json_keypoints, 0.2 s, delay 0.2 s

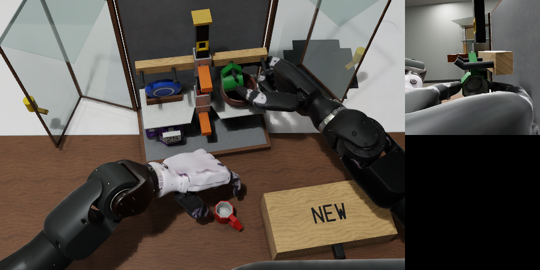R 550 0 189, -4 96 27, 100 6 -6, 33, tips -27 89 163, -28 145 171, -36 102 114, -47 103 106, -63 105 95. L 389 27 47, -35 -35 -87, 59 -81 9, 52, tips 15 99 155, 12 170 153, 27 113 100, 43 111 100, 65 111 101. Camera 97 54 858, 46 0 -89, 1 -100 0
{"right": {"points": [555.2, -115.2, 157.6, 523.9, -1.2, 191.1, 576.7, 1.9, 187.9], "thumb": [-27.1, 89.0, 163.4], "index": [-27.9, 145.3, 171.3], "middle": [-35.6, 102.1, 114.2], "ring": [-46.6, 103.2, 106.5], "little": [-62.8, 104.8, 94.8]}, "left": {"points": [431.9, 69.5, 150.8, 410.4, -1.7, 50.0, 368.3, 56.2, 43.7], "thumb": [14.6, 98.9, 155.2], "index": [12.5, 169.9, 153.3], "middle": [26.6, 113.2, 100.4], "ring": [43.0, 110.9, 99.8], "little": [65.5, 110.7, 101.4]}}

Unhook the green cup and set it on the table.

{"right": {"points": [538.4, -115.5, 170.3, 514.3, -1.3, 203.5, 550.4, 1.2, 201.3], "thumb": [-27.2, 88.7, 163.4], "index": [-27.9, 145.7, 171.3]}, "left": {"points": [438.4, 100.5, 177.0, 419.5, 26.4, 76.6, 373.0, 89.1, 69.6], "thumb": [14.6, 99.4, 155.1], "index": [12.5, 169.3, 153.3]}}
